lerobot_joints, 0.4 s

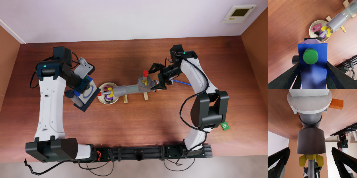R joints 6 113 93 -70 -50 90, 358 -80 168, -9 76 -65, -99 -10 1, 90. L joints 3 94 98 -85 7 36, 315 246 241, 17 -12 -98, -55 -84 1, 42. Camera 37 15 903, 35 0 -94, -4 -100 -1
{"right_j1.pos": 5.9, "right_j2.pos": 113.3, "right_j3.pos": 93.3, "right_j4.pos": -70.4, "right_j5.pos": -49.6, "right_j6.pos": 90.2, "right_grip.pos": 99, "left_j1.pos": 2.8, "left_j2.pos": 93.8, "left_j3.pos": 97.8, "left_j4.pos": -85.1, "left_j5.pos": 7.3, "left_j6.pos": 35.9, "left_grip.pos": 46}

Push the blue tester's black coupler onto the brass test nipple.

{"right_j1.pos": 5.9, "right_j2.pos": 113.3, "right_j3.pos": 93.3, "right_j4.pos": -70.4, "right_j5.pos": -49.6, "right_j6.pos": 90.2, "right_grip.pos": 100, "left_j1.pos": -5.2, "left_j2.pos": 83.4, "left_j3.pos": 90.0, "left_j4.pos": -85.3, "left_j5.pos": 10.0, "left_j6.pos": 40.8, "left_grip.pos": 33}
